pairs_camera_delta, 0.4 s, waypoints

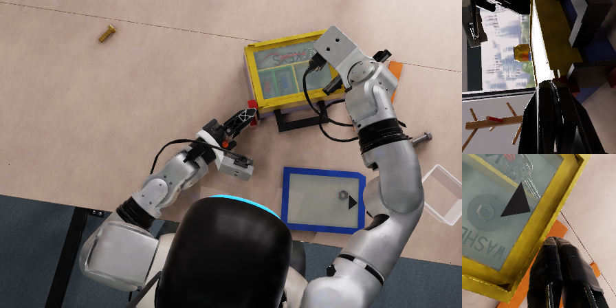R 210 -163 895, -5 -34 94, 69 -69 -21, 0. L 36 -73 871, 74 -61 27, -12 28 95, 0. Camera 920, 0 -18 -98

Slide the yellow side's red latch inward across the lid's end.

R: position x=+1 y=+0 z=+0 rotation rx=+0.3 ry=+0.3 rz=+0.2 | L: position x=-7 y=+6 z=-21 rotation rx=-0.4 ry=+0.2 rz=-0.9
